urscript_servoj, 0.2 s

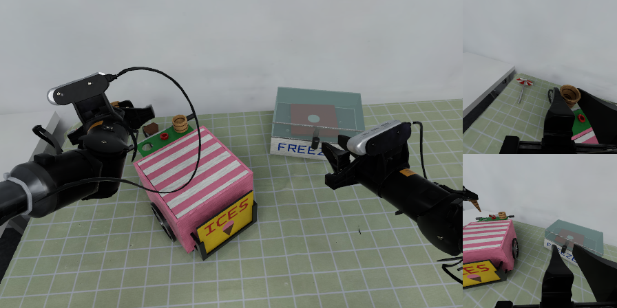R joints 13 88 -31 -21 -41 11, 392 -165 192, 85 45 -26, 47 -88 0, 33. L joints -23 92 -56 -81 -37 53, 456 244 238, 90 24 -36, 30 -95 11, 31. Camera 17 9 606, 66 3 -75, 0 -100 -5
servoj([0.2254, 1.5433, -0.5464, -0.3585, -0.7075, 0.1869]) # right
rq_move(170) # right
servoj([-0.4101, 1.6061, -0.9708, -1.4134, -0.6449, 0.9189]) # left
rq_move(175) # left

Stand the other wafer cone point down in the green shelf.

rq_move(169) # right
servoj([-0.4955, 1.6532, -0.9988, -1.4665, -0.7776, 0.9458]) # left
rq_move(185) # left
